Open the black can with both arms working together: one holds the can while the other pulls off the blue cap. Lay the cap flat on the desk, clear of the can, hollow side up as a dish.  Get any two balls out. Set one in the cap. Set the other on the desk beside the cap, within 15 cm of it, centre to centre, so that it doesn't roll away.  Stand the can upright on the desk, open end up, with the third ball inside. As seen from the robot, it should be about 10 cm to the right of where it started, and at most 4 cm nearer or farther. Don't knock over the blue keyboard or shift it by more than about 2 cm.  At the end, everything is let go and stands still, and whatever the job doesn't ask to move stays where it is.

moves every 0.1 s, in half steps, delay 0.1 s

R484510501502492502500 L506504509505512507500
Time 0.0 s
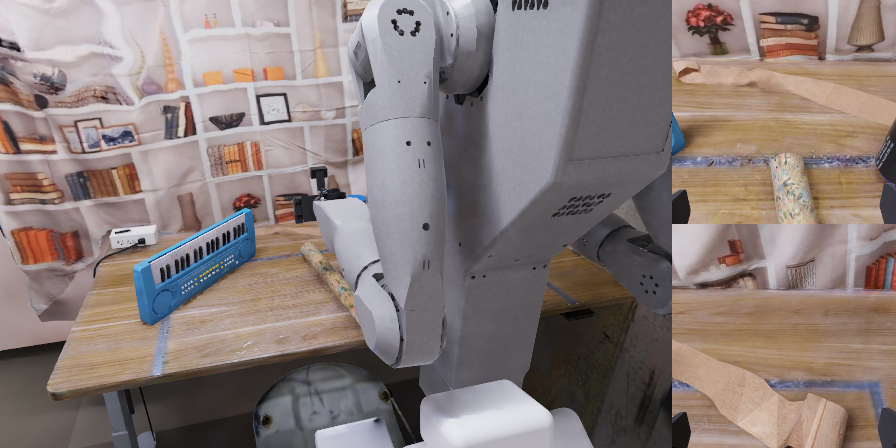C524 R601613582473536589596500529089e641602429 L484615550475537589596499527089e528602397

R464512502505482505500 L515510516513522514500
R452522504505476505500 L511516518514528522500
R454522506507476505500 L513520518514530522500
R452520506507474507500 L516518522514530522500
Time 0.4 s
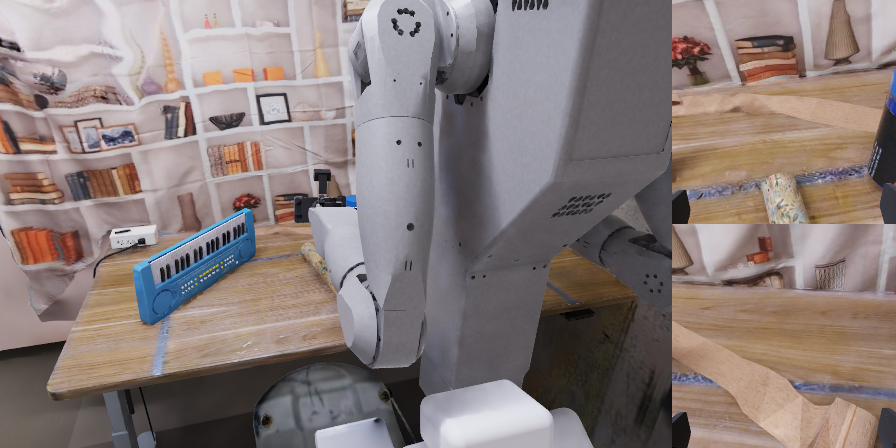C524 R593618582460533586591502541089e644603431 L487616553488526596599509510089e519602396

R452522506505474507500 L514516522514530522500
R453522508505474505500 L516516522516530520500
R453520508507476505500 L514514520516530520500
R452520506507476507500 L514516520514530522500
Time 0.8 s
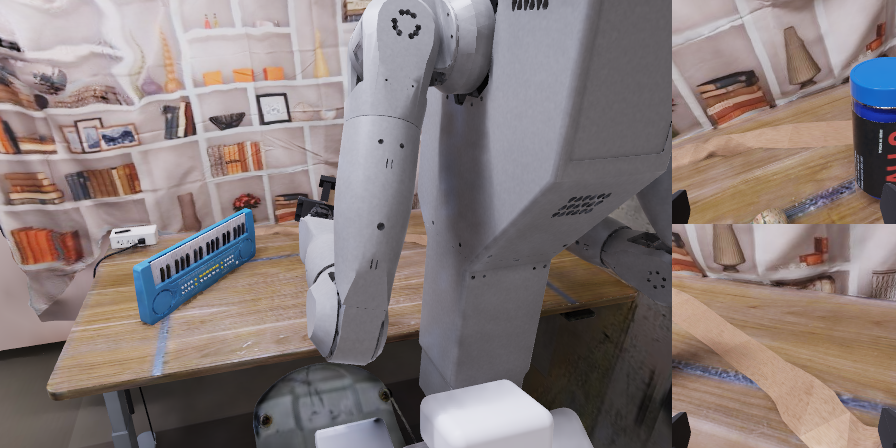C524 R583624583444529578582504557089e649604438 L490618558506514599597523491089e506602397

R452520506507474507500 L514516522514530522500
R453520508507474507500 L512514522516530520500
R455520510507476507500 L512514522516530520500
R453520508507476507500 L512514522516528522500
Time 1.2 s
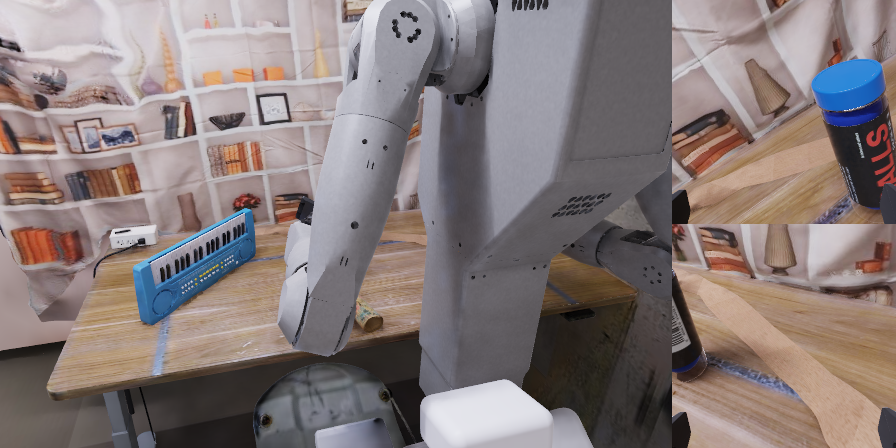C524 R573630583430523568570505571089e651606446 L494620562526505597589539474089e495602403

R452520506507474505500 L512514522516528522500
R453518508507474505500 L514514522516530520500
R455518512507476507500 L512512522516530522500
R455518512507476507500 L508512523516528522500
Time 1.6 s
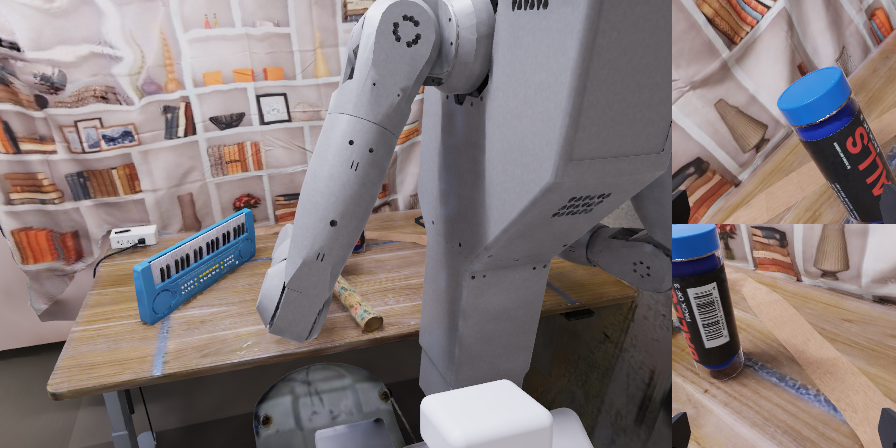C524 R563636583418518555556504583089e651608455 L497623566545500589575555463089e487602412

R453518510505476507500 L510512523516530520500
R453518510505476507500 L510512523516530520500
R453516512507476507500 L510512523516528522500
R455518510507476507500 L503506516528516536500
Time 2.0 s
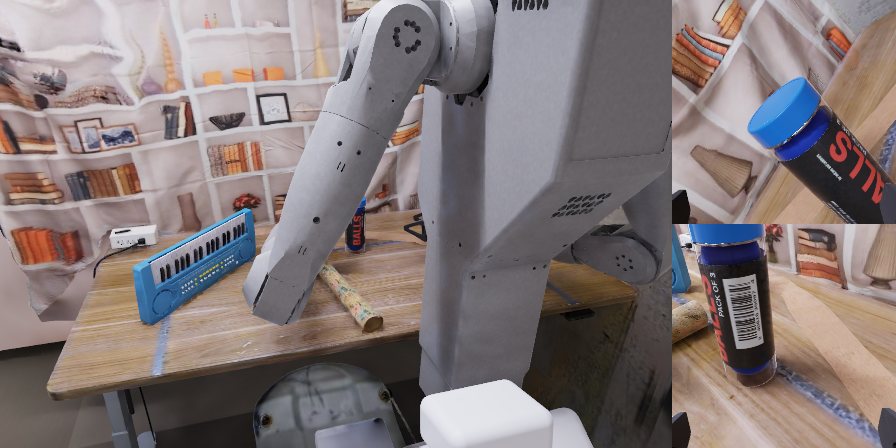C524 R554641583410514542543504590089e649609465 L500625570561498579559568456089e481602421

R457516511507476507500 L499502506538504546500
R474506513505486505500 L503504495525500528500e495498497
R476502512505490503500 L511508492528500532500e487494494
R472504503505486505500 L502512489534502547500
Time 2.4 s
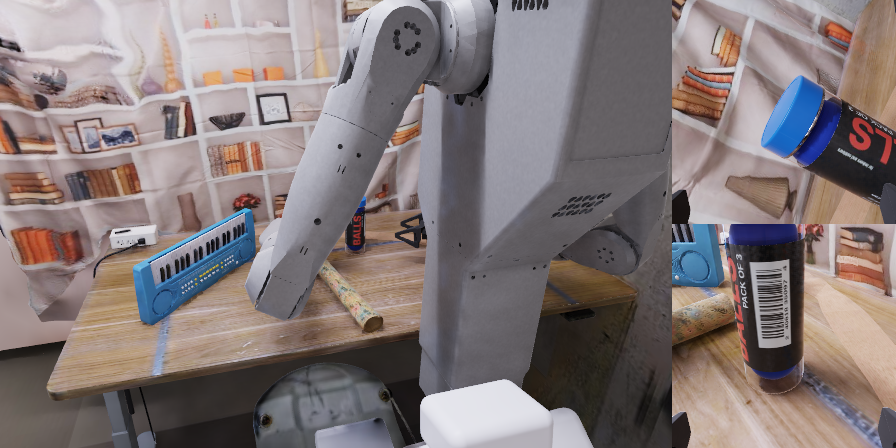C524 R546646584405510529529502596089e645610476 L502626572565499576535589472089e481603425

R472510505503486506500 L491502495538500546500
R477500508503490506500 L503502495530500533500e465484498
R481496507503492504500 L511506494525502528500e445474497
R485496505503492504500 L501510492524502530500e441470498
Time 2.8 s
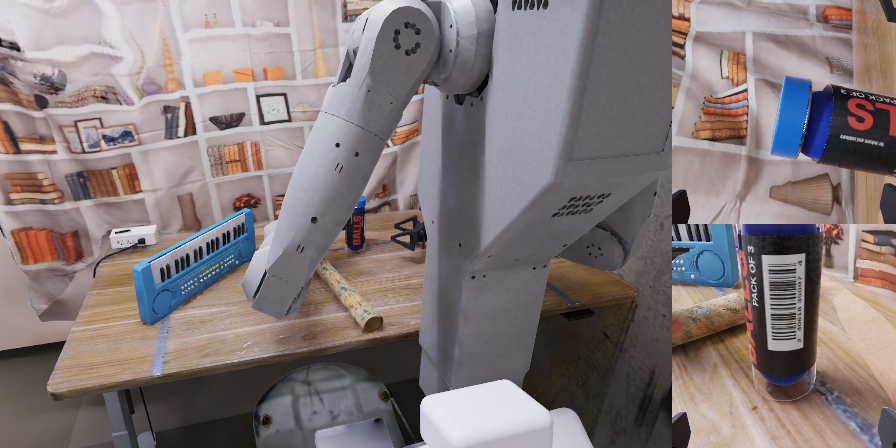C524 R542649584403508521521501598089e642610480 L504626571565497576511599494089e478602425

R485498505503494504500 L482498499524498530500
R484498503503494504500 L486498502521498527500
R484498501503492504500 L497504496519500525500
R484496503503492504500 L505508495518500521500e474486500
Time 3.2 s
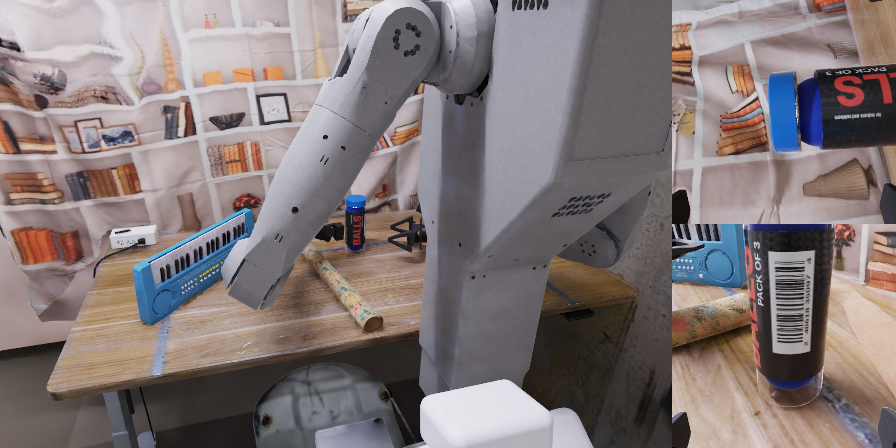C524 R540650584402508518518501598089e641610483 L500625572564498577492599509089e471598425

R491492506 L501504496538500544500e468482503
R495490505 L493502497557500569500
R496490503 L492500499564498578500
R498492500 L496500499564498578500
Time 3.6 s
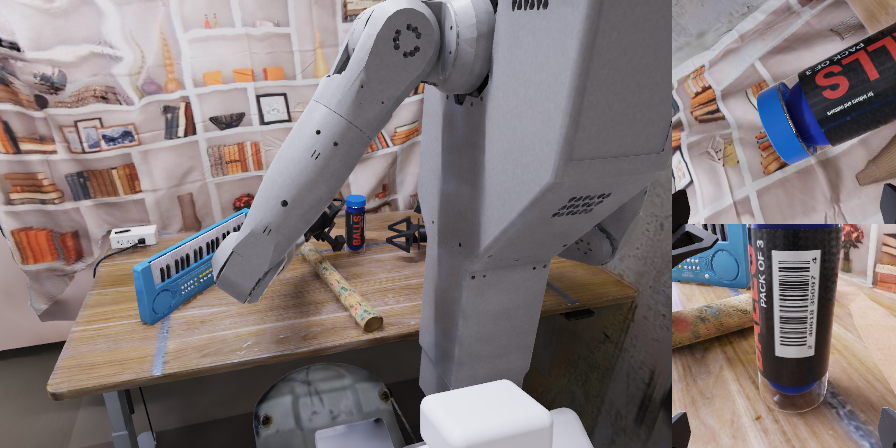C524 R539651585401507515515500599089e640610485 L501626572564498577458582538089e466596426

R498492500 L501502496564500574500
R496490501 L499502494564500574500e451468510
R498492502 L499502496554500566500e442462514
R498494500 L489500498547500561500
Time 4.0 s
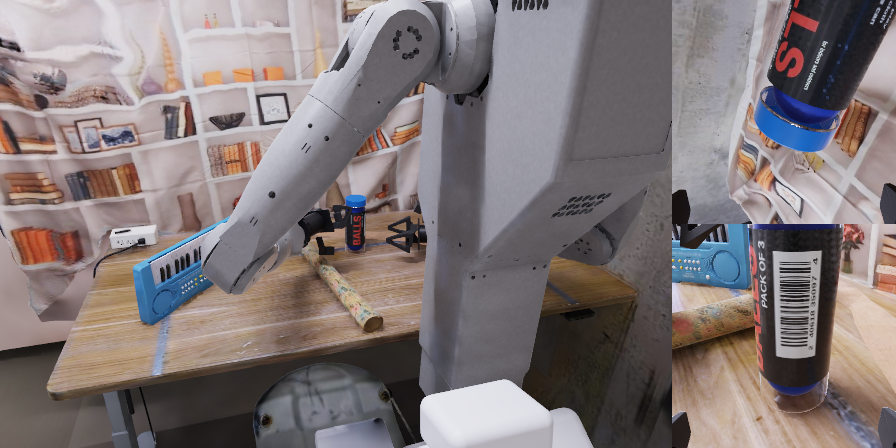C524 R539650584401507515515500599089e639610485 L503626571565497576427526563089e461592427

R500498500 L482494503528500532500
L490496502508502509500e481486507
L499504496e490492502
L503510493
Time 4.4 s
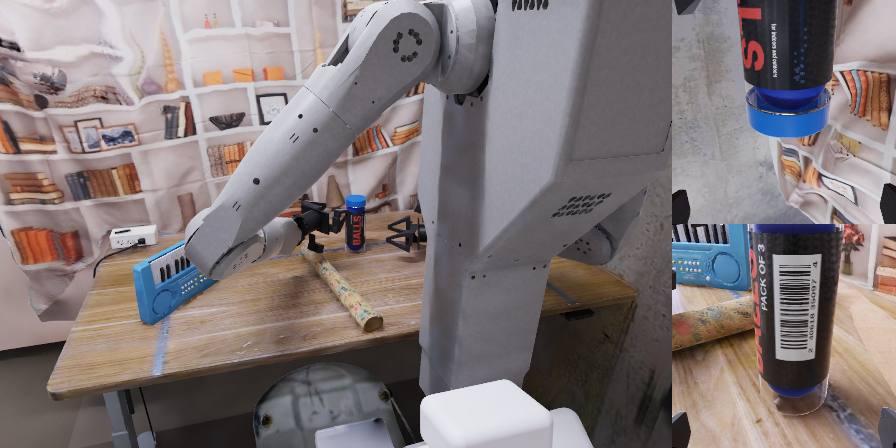C524 R539650585401506515515500599089e639610485 L501624572565497576424498565089e454588430

L497506494
L497506494
L499504496
L499504496
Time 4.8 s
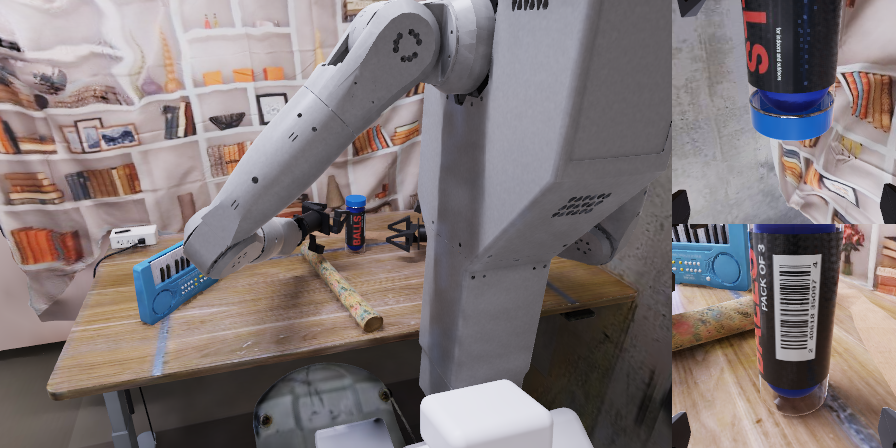C524 R539650585401506515515500599089e639610485 L500624572565497576424499565089e454588430

L502504498
L502504498
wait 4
R471498509501500504500 L506498509
R442498518501500506500 L511498518502500498500
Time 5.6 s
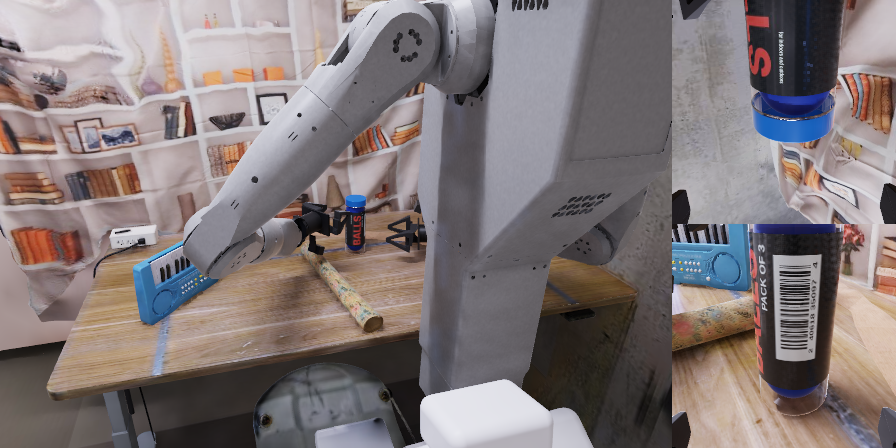C524 R538650585401505515515500599089e637610486 L501625572565498576424499565089e453587430

R448494515 L509498517e480486526
R444490516501500506500 L517492528e474482539
R439496521 L510486537504500501500
R443506520500502502500 L500474547506496501500
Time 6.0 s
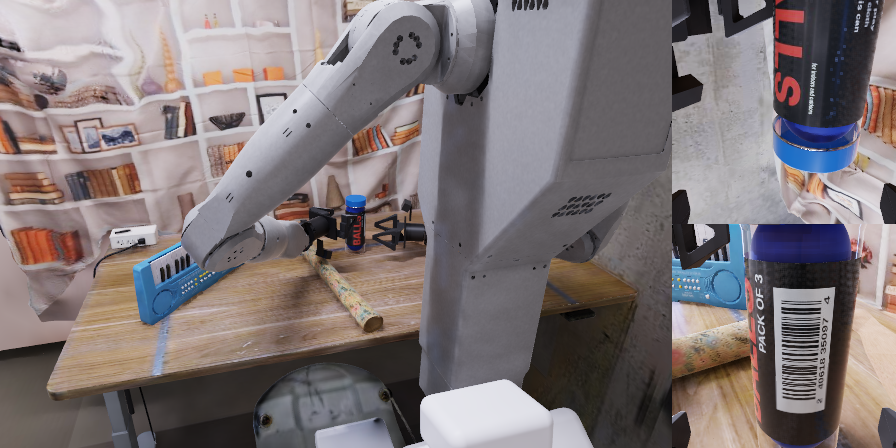C524 R527649587401502514514500599089e630610490 L505628573566497575425501566089e452586434

R434494519 L518484546506498497500e492496548
R425496513 L530492544e489492557
R445496512 L521492537
R453496510 L508476545508498499500
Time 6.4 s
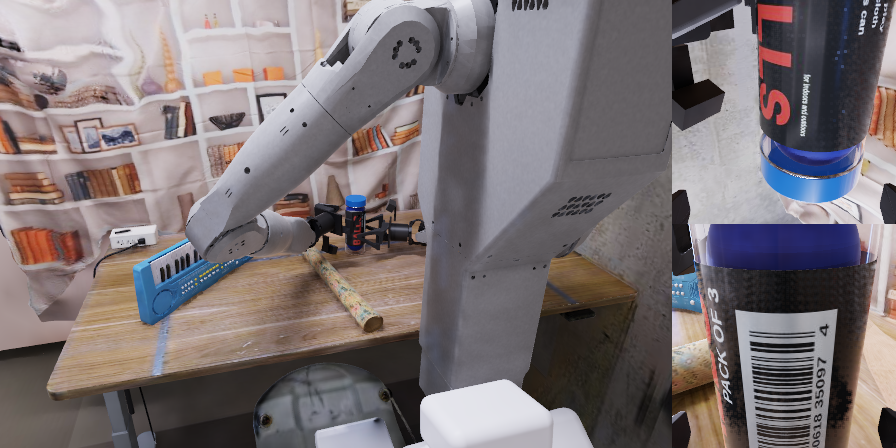C524 R515650590401501515515501599089e621609495 L510628579566496575425502566089e451586441

R455502510 L514480546508498499500e496494549
R471506507500500500460 L528494542e495492556
R487498506500500500460 L534490543504502499500
R498500502500500500475 L516478546506498497500
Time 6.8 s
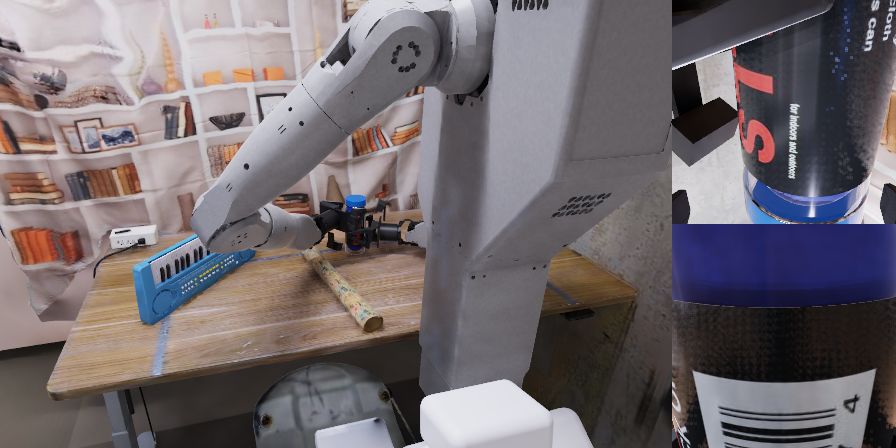C524 R508650591401500515515501599070e615608497 L514627586565494575425500566089e451586449

R500502502500500500484 L515484538e495490543
R500500502500500500484 L513494518502500500462e489486530
R500498502502500500484 L502492510503502504462
L495488505502502502476
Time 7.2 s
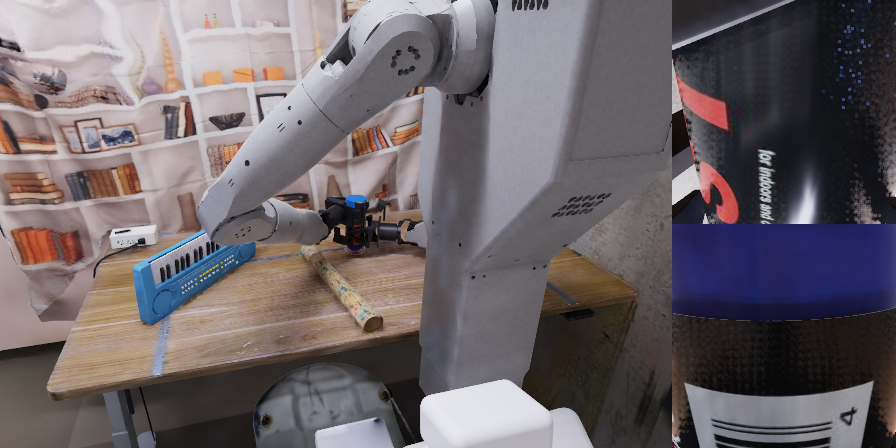C524 R508650591401500514514500599066e615608498 L516625592564491576423500564069e452586456

L500492502500502500483
L502494502502502500483
L502494502502500500483
L502488502
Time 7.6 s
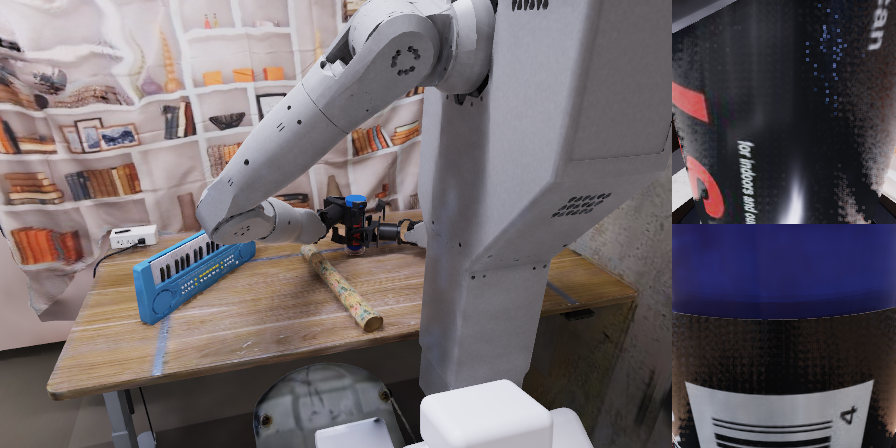C524 R508650591401500514514500599066e615608498 L516626592564491576424500565069e451585456

L500480502
L502470502e473474511
L502460502e466466514
R500504500 L499448506
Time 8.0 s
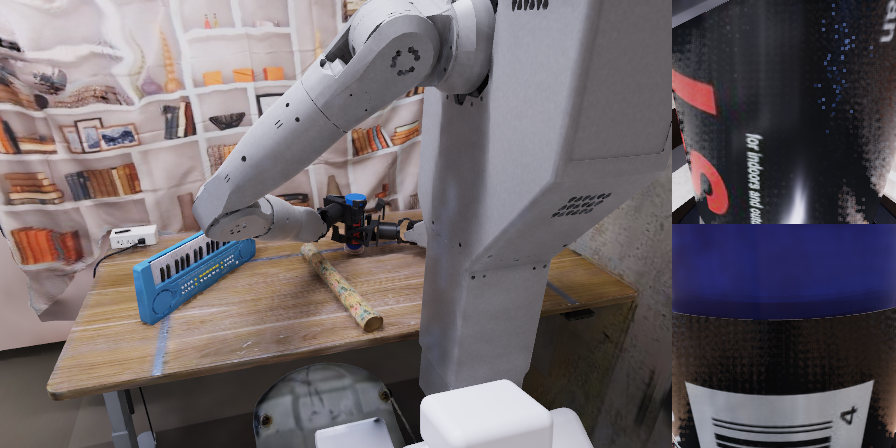C524 R508649591401499514514499599066e615608498 L516624591563493577423501563069e449583456

R502504502 L503442506506504499490
R504510501 L495442493500504490490
R508516501 L486442478495504481490e463464486
R511520502497502494490 L475446460492506475490e458460471
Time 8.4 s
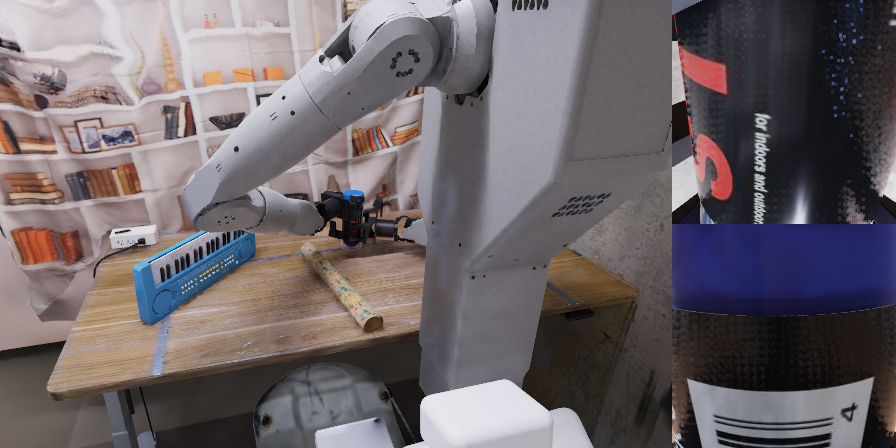C524 R505646589401497511511498599066e614608498 L512621590563496578423508563069e443578454

R516522511495508497490 L471448452494506475490
R525524526493512495490 L476452455496506476490
R535534537493516493490e522500508 L490462467499506484490
R545538547492520491490e526500510 L499464470502508486490
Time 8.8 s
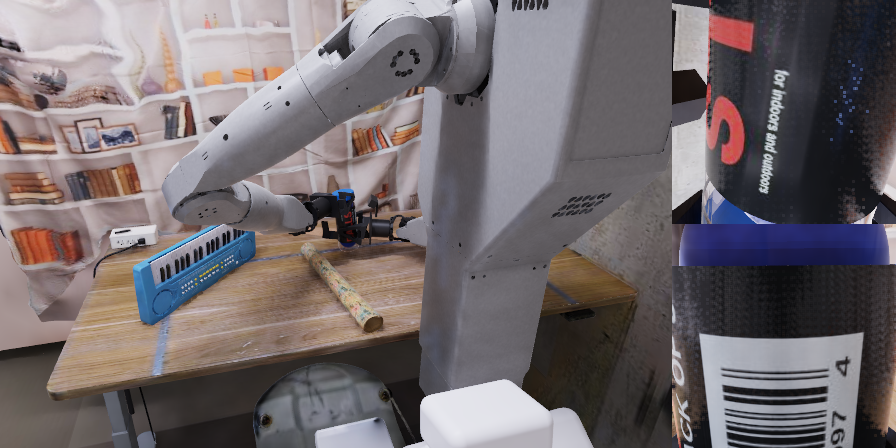C524 R500644583400496504504496600066e613608497 L505619584562497579424522561070e438573449

R551538558492522491490 L503462469501508484490
R551536562492522491490 L501460471503508483490
R552538566490524492490 L500462474504508487490
R555538572490528492490 L501462473506508487490
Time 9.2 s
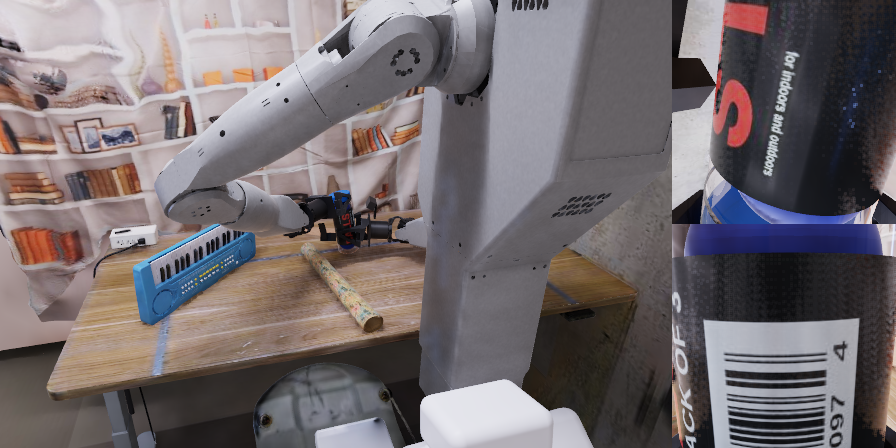C524 R499644580400496500500496600066e613608497 L503619580562497579425530559070e436571446

R556538576490528492490 L502462475506508487490
R558540577490530492490 L504462475506510487490
R561542581490530492490 L503464473504510489490
R561542583490532492490 L506464475506510489490
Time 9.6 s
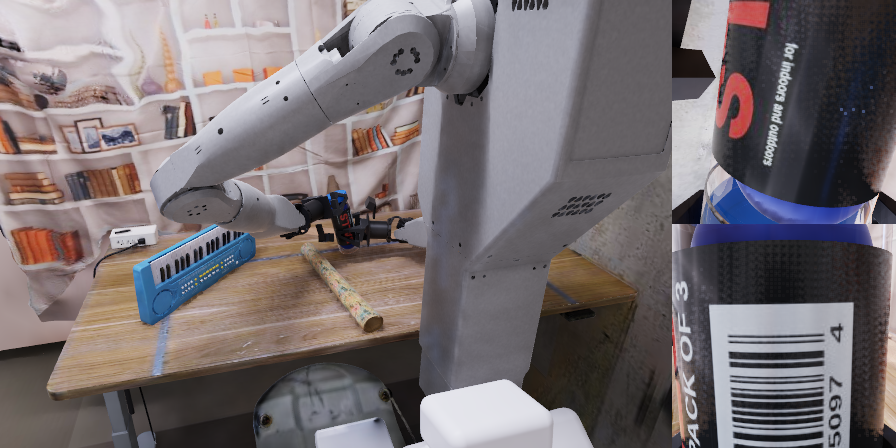C524 R498643578400495498498495600066e613608497 L500618578562497579427535559070e436570444

R561544585490532490490 L510464478507508491490
R564546588488534490490 L513466482509508492490
R564546590488534490490 L515466483509508492490
R564546590488534490490 L515466483509508492490
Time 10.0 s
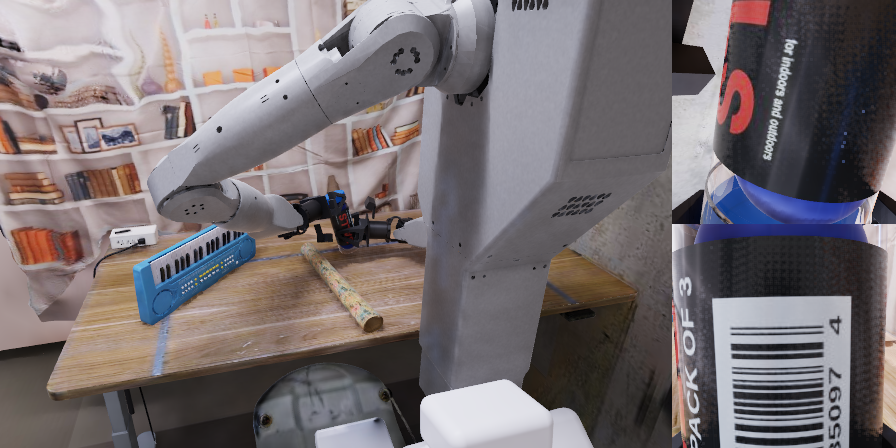C524 R498643578400494497497495600066e613608497 L499618578561497579427536558070e435569444

R564546590490534490490 L515466483509508492490
R564546590490534490490 L515466483509510494490
R564546590488534490490 L515466483509510494490
R564546590488534490490 L515466483509508494490
R564546590488534490490 L516466485509508492490
R564546590488534490490 L516466485509508492490
R564546590488534488490 L518466485509510494490
R564546590488534488490 L516466485509510494490
R564548590488534488490 L518466485509510492490
R500500500500500500490 L500500500500500500490
hold
R508506513 L509496507
R508504513 L509496507
R508504513 L507496505
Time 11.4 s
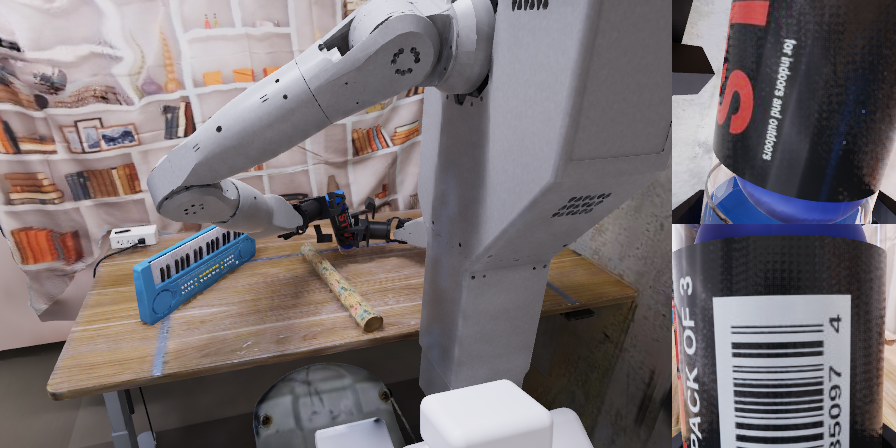C524 R498643577400494497498495600066e614608497 L499618577561497579427536558070e435569444

R506500513 L507494503
R506502511 L504494501
R506502511 L504494501
R506502509 L504496499
R505502507 L504496499
R503502508 L502496500
R503502508 L502496500
R514506520498508498490 L521502515499500506490
R524512534497512496490 L538508530498500514490
R531516541495516495514 L548508542497502519490
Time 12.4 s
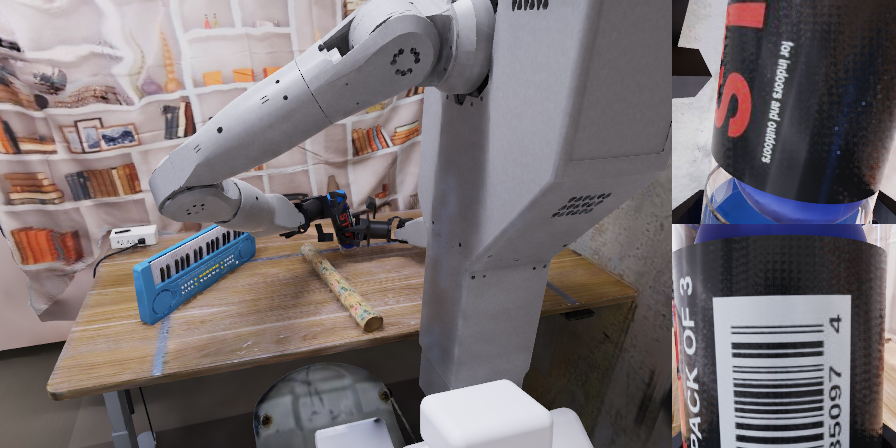C524 R500643581400494501501496600066e614608498 L502619581560501580424532557070e436570446

R531518539495516493500 L552508540497502519490
R528516536495514495505 L549510536497502519490
R519508515497504496500 L544512529496504515490
R509502507498502498500 L530512523498502513490
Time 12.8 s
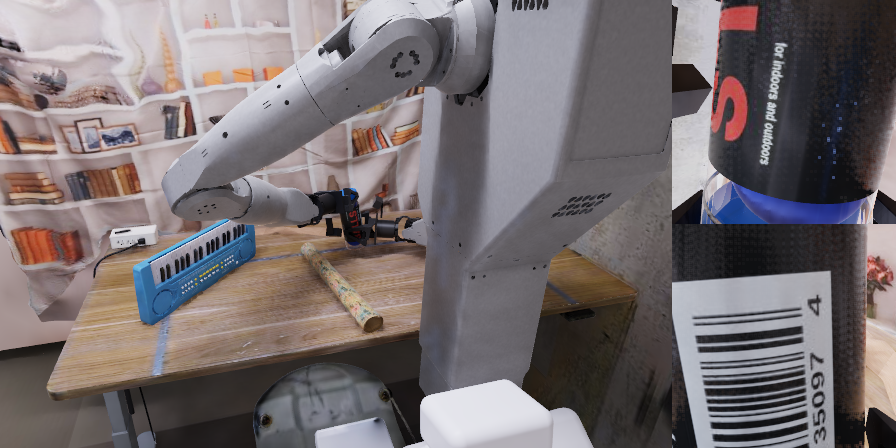C524 R507647590401499513513499599074e617608498 L511620589561509579422524557070e438572453

R503500504500502500500 L521514519498500511490
R500500498500500500500 L517518515497500509490
R497500494500498500500 L515520514497500509490
R497500492500498502500 L510520512497500509490
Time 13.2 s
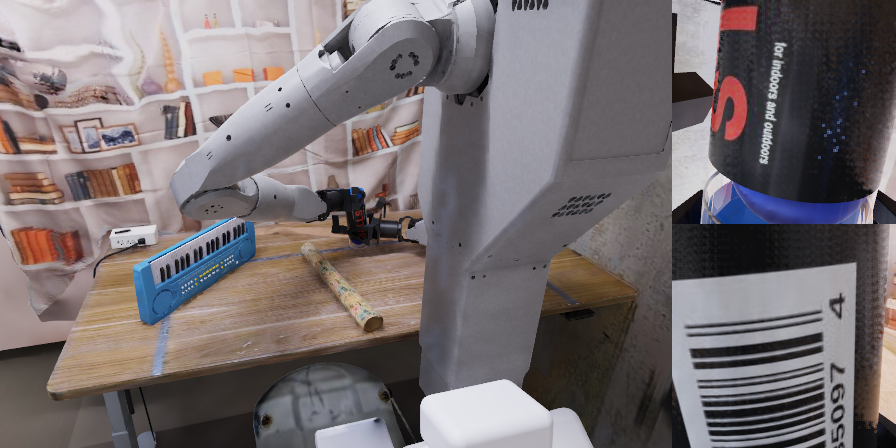C524 R509649593402501518518500598074e617608498 L516621592561512579421520558070e440574457

R492496489 L501516508497498507490
R489496484500494502500 L495514505
R487498484500494502500 L492518503
R487498484502494502500 L492518501
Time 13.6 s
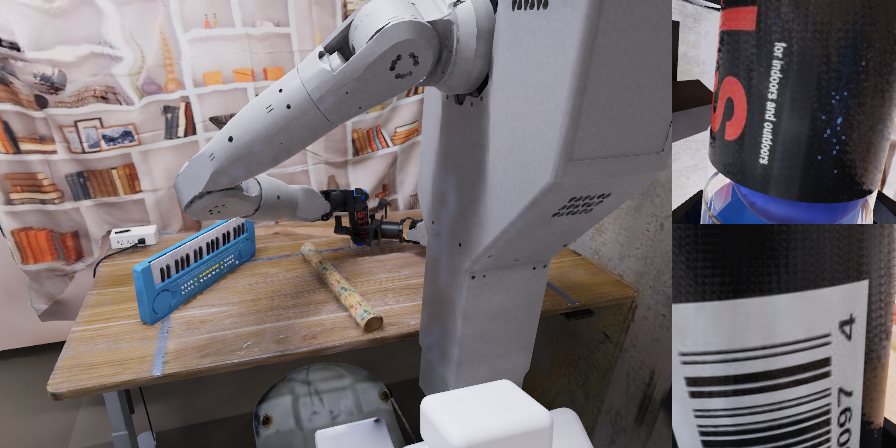C524 R510650594402502519519501598074e617608498 L517622593560514578421519558070e441574458

R487498484503494504500 L490518502
R487494484503494504500 L490514502498500502519
R485492484500494502500 L490514502498498502519
R485490484500492502500 L490512502498498502516
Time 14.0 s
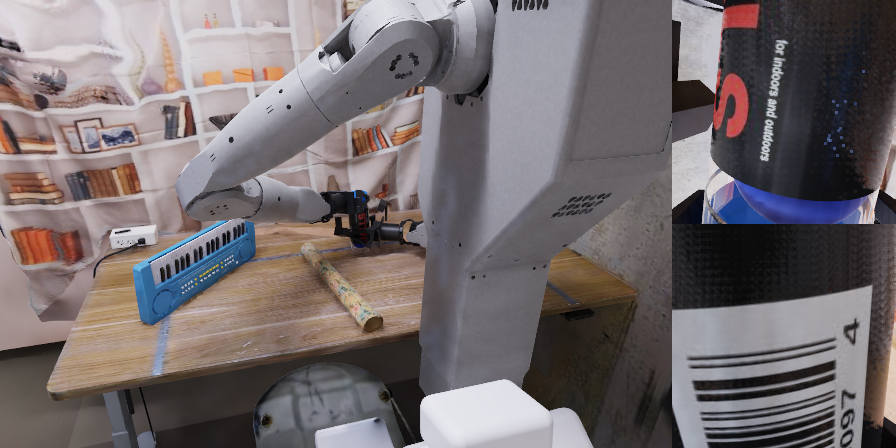C524 R511651595402502520520501598074e617608499 L517623592561514578421520559085e442575458

R484488480501490504500 L488512502
R484488478503492504500 L488512502
R489494486 L489512504
R492496489 L492510501
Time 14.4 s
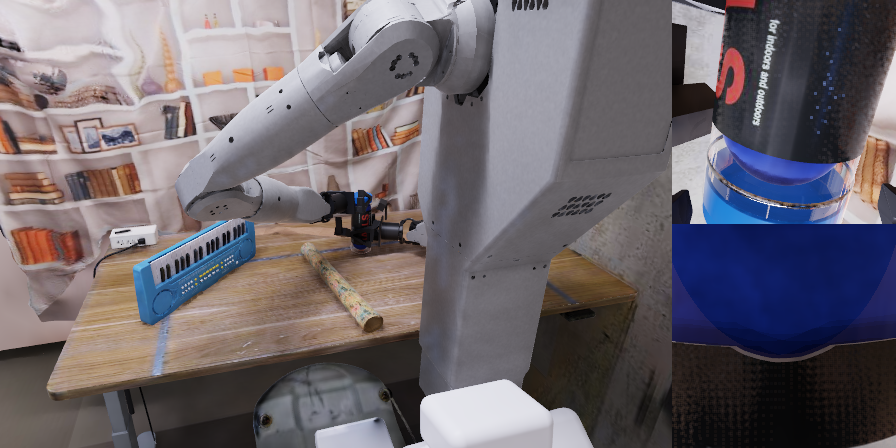C524 R510651594402501518518500598074e617608499 L517623592561514578421520558087e442575458

R495498493500496500476 L494506501508500501500
R497500494500498500476 L498502500518502501500
R499500496500498500486 L500502500522504500500e504502511
R500500498500500500486 L502504498522504500500e504502513
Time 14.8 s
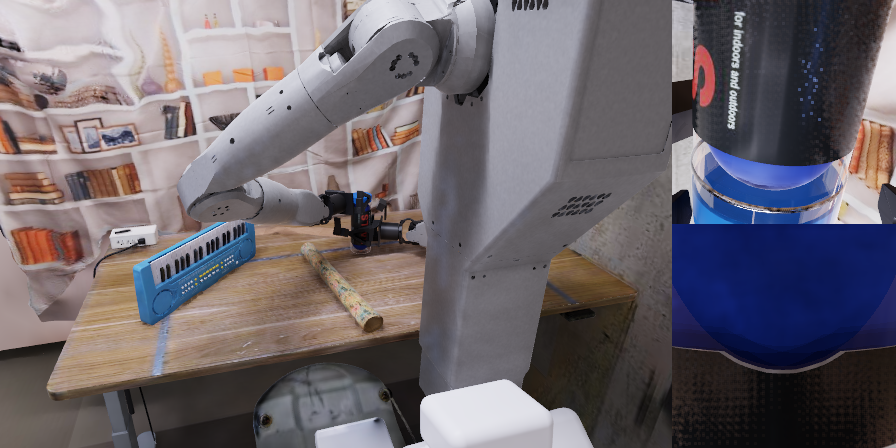C524 R510650594401501517517500599064e617608499 L517623593562506578422513561087e443576459

R500500498500500500486 L498498500522504500500
L497488507524504500500
L501494504520504501500
L502502500518504501500
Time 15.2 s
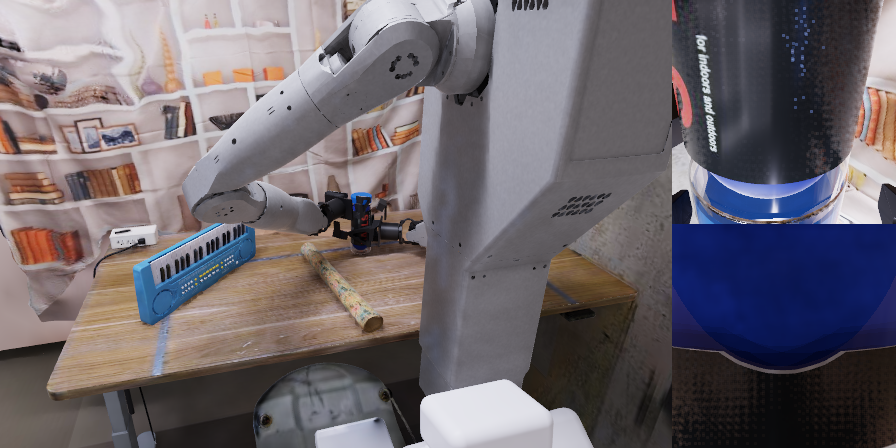C524 R510650593401501517517501599064e617608499 L517622592564495577423504564087e444577461

L502502498510502500500e502498512
L502506498e497494509
hold
L495494505
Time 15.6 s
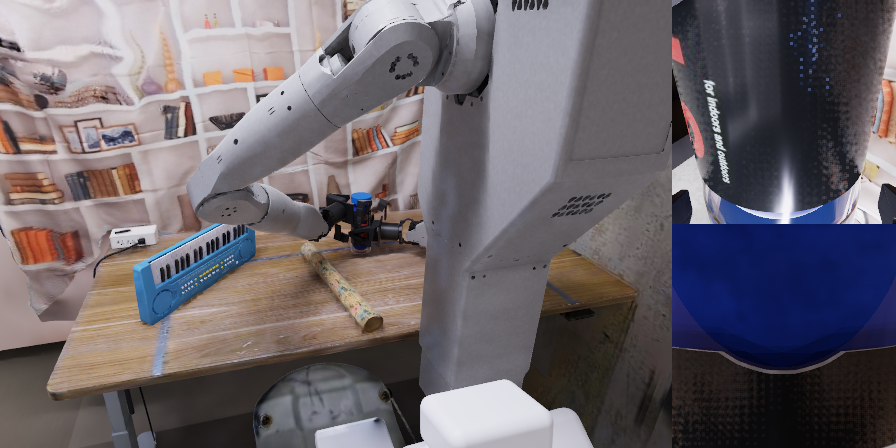C524 R510650593401501517517501599064e617608499 L518624592566491575425500566087e445577462

L495494505
L496496503
L496498501
hold
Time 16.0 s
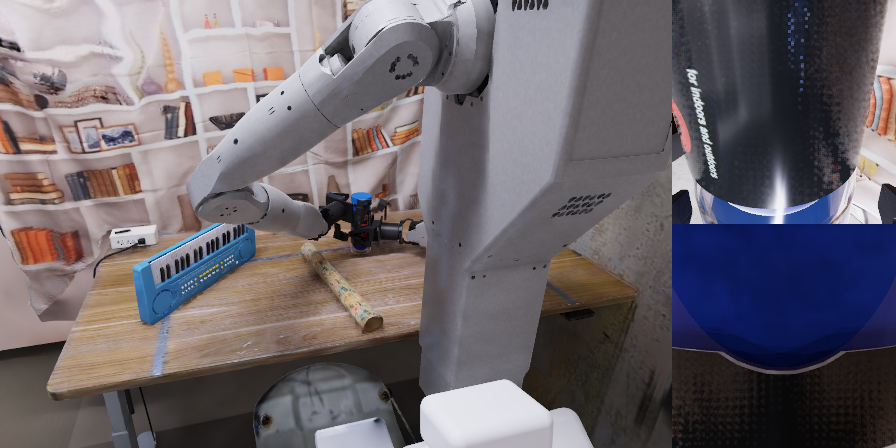C524 R510650593401501517517501599064e617608499 L518623592565491575425500566087e445577463

hold
hold
hold
R500500500500500500514 L507498503
R500500500500500500514 L511496504
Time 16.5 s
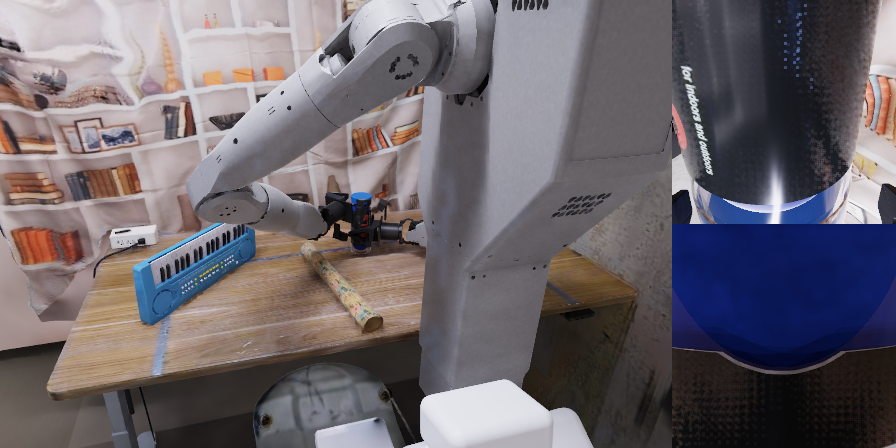C524 R510650593401501517517501599066e617608498 L517623592565491575424500565087e445577463

R508498499500500500511 L515496505
R518498497 L519494507
R516500497500500500495 L517498503
R512506500500500498495 L510500500e497494509
